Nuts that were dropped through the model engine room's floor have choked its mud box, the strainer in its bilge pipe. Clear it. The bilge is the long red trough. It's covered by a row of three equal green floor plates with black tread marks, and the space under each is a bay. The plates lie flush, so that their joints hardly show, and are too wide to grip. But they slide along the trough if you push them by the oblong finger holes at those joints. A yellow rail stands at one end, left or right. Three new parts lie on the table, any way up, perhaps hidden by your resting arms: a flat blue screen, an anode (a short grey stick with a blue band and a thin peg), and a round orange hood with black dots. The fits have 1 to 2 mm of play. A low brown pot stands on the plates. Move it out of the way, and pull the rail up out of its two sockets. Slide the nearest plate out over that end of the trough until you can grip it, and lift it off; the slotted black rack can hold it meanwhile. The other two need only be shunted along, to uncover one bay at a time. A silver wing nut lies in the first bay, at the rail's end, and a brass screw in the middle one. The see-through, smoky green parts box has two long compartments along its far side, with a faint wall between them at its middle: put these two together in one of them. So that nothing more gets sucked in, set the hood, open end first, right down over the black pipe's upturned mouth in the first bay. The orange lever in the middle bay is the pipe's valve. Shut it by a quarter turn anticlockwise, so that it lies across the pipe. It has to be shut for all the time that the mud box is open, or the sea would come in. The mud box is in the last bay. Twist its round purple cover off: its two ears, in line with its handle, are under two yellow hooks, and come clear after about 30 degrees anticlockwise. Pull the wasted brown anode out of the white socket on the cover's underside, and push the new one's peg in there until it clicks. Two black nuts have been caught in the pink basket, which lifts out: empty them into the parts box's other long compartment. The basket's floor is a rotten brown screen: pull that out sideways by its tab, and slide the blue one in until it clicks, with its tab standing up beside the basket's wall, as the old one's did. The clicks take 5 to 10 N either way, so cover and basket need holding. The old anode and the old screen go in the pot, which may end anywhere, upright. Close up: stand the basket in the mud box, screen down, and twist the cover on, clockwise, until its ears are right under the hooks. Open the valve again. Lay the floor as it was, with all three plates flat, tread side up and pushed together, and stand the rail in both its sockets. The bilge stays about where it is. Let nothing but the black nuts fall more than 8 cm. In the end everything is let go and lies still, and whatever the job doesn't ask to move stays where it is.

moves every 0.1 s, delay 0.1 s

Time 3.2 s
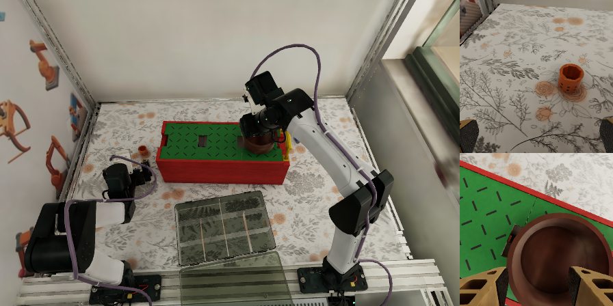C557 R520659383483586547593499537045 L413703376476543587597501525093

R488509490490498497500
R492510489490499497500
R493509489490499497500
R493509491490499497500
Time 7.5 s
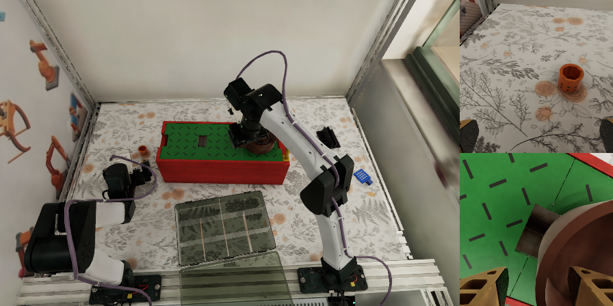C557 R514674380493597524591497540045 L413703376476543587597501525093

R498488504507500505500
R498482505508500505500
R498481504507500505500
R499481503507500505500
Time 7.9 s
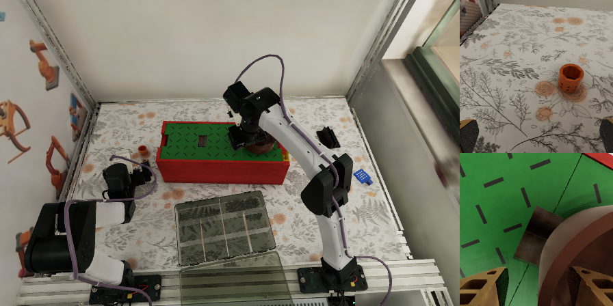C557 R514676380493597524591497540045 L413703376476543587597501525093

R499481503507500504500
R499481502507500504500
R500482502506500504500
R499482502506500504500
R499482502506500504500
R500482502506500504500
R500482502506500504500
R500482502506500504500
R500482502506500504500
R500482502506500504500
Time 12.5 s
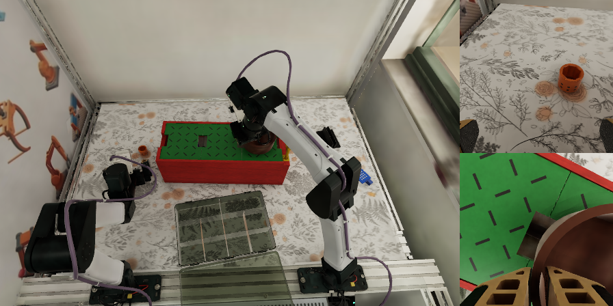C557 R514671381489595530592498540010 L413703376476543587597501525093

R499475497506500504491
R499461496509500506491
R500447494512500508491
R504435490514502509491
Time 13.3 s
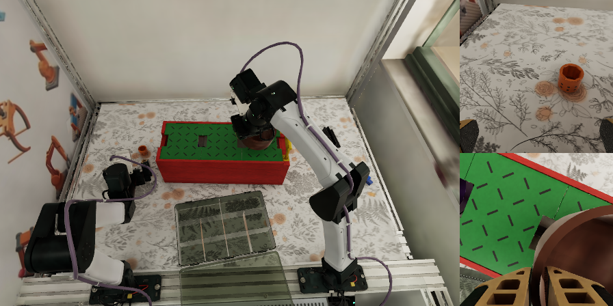C557 R513658379480591537592505538010 L413703376476543587597501525093

R548442478513514503491
R556453477511516501491
R553466481509515498491
R553477483507516496491
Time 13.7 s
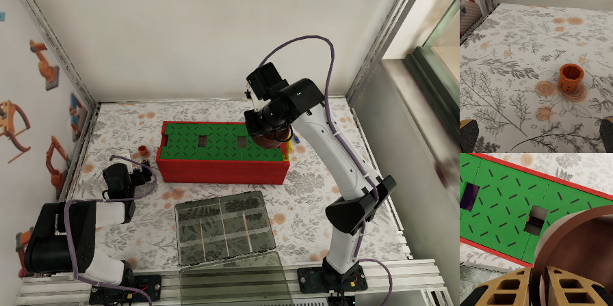C557 R524648372480589542595508529010 L413703376476543587597501525093

R552485484506516496491
R552488483505515496491
R555486482504516495491
R555485481504516494491
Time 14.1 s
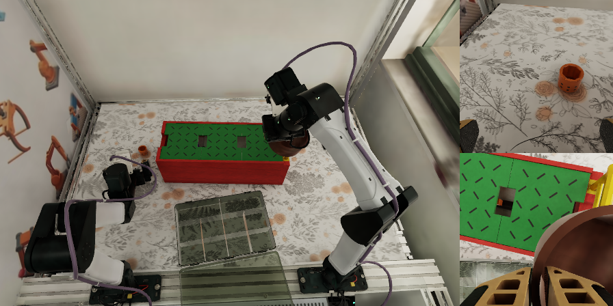C557 R535650368487591539598507516009 L413703376476543587597501525093

R545485484504513494491
R545494481502513493491
R547500480501513493491
R542499482502511493491
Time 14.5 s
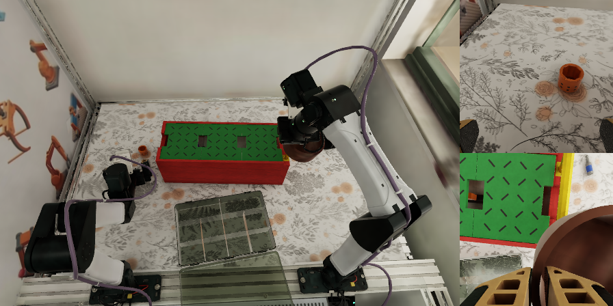C557 R545652364494593535600505505009 L413703376476543587597501525093

R542502483504511494491
R540506484506510495491
R536506486507509495491
R535507491509510496491
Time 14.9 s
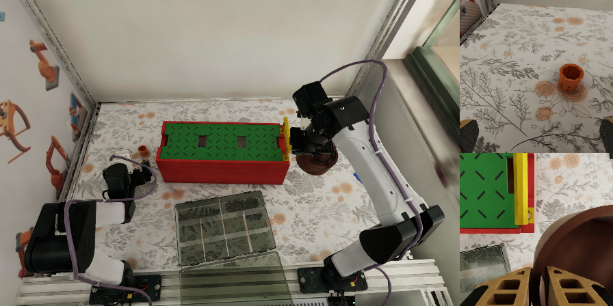C557 R554658359499596530600502497009 L413703376476543587597501525093

R532509496510509496491
R529507498510508496491
R531510497510509496491
R531512497510509496491
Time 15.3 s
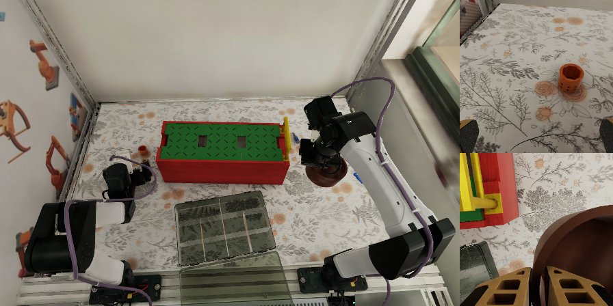C557 R562666355502596527599501489009 L413703376476543587597501525093

R534515495510509496491
R534516494509509495491
R533517495509509495491
R531515496509508495491
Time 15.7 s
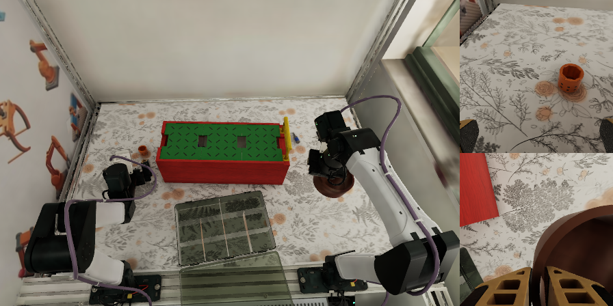C557 R570676352505596526598500479009 L413703376476543587597501525093

R532517496508508495491
R532518496508507495491
R533520495508507495491
R533521495507506495491
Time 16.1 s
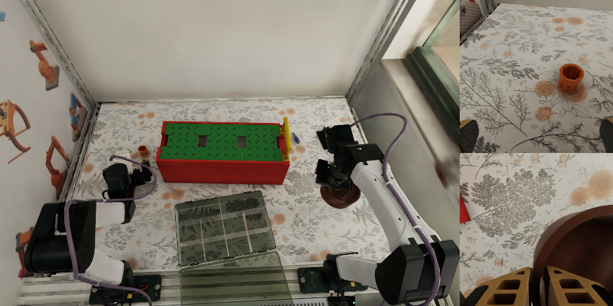C557 R578686348508597524595500469009 L413703376476543587597501525093

R533522495507506495491
R530518497507504494491
R528519498507504494491
R525517499508503494491
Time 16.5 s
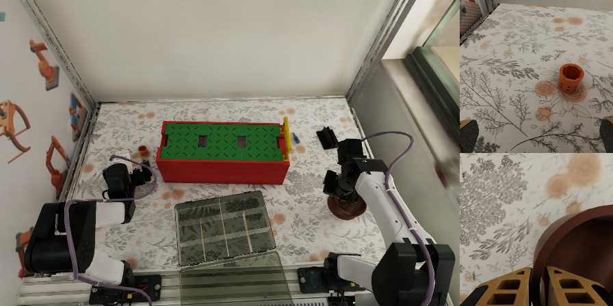C557 R588698344510597521591500459009 L413703376476543587597501525093

R524515500508502494491
R521510501507501493491
R518507504507500493491
R515505505507500493491
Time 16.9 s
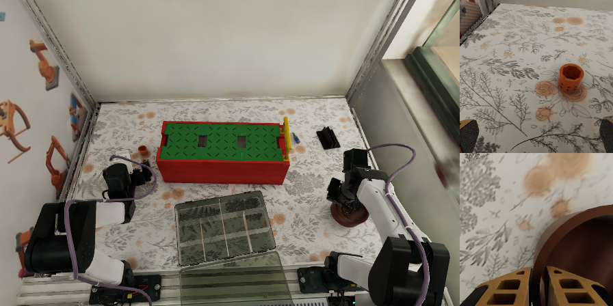C557 R592705342511597522589500455009 L413703376476543587597501525093

R514505503506500493491
R513505502505500494491
R513504502504499494491
R512502502504499494491
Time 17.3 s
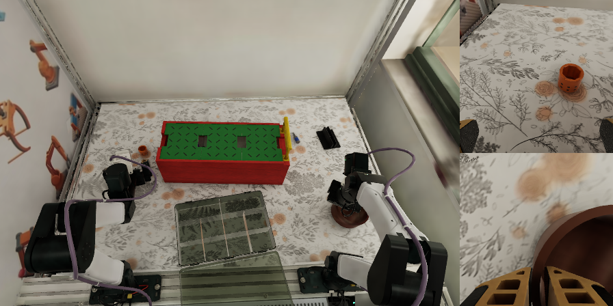C557 R593707342511596524589501454009 L413703376476543587597501525093

R510505500503499494491
R508508499502499494491
R508509498501499495491
R507509497501499495491
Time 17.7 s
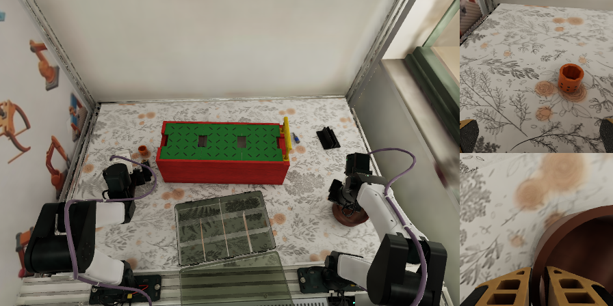C557 R594708344513596526589501454009 L413703376476543587597501525093

R506508495500499496491
R505508495500499496491
R505507494499499496491
R505507494499499496491
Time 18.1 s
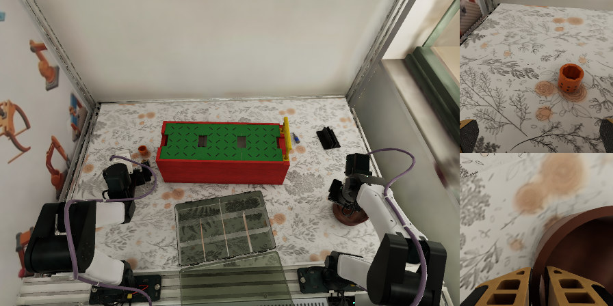C557 R595708344514595527589501454009 L413703376476543587597501525093

R504507494499499497491
R504507494499499497491
R504507494499499497491
R504507494499499497491
R504507494499499497491
R504506494499499497491
R503505493
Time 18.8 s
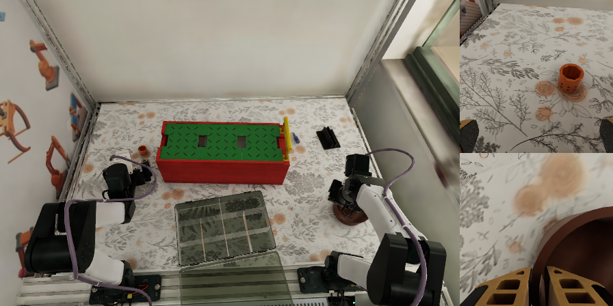C557 R595708344515595528589500454010 L413703376476543587597501525093

R503505493
R502505493
R502505493
R502504493
